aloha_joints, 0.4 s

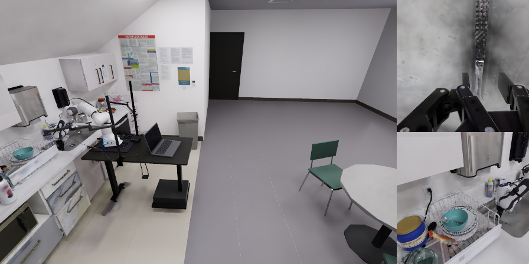R joints -6 61 4 -89 -8 150 -16, 665 -26 -101, -1 -1 -100, -31 95 -1, 42. Camera -1224 1974 1231, 6 -89 -45, -100 -6 0
[-0.100, 1.067, 0.065, -1.552, -0.148, 2.621, -0.274, 0.47]

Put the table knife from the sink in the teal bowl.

[-0.103, 1.089, 0.068, -1.529, -0.147, 2.624, -0.275, 0.48]
